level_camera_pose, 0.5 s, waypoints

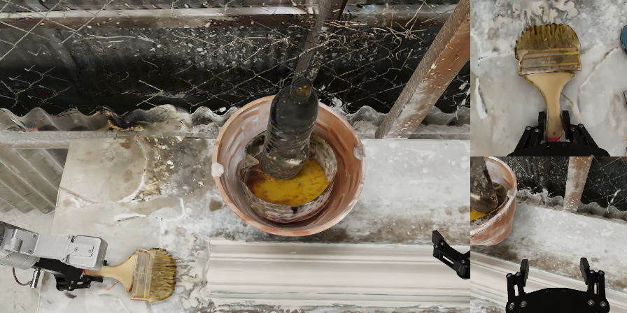R 322 657 165, -21 58 78, 96 -1 26, 71. L -244 835 146, 50 86 -5, -10 -1 -100, 24. Camera 856, 0 92 40, 100 0 0
R581664291479558578596499526071 L439709287550586495490499400024

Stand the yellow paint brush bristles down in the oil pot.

L464668293531595510450525417000
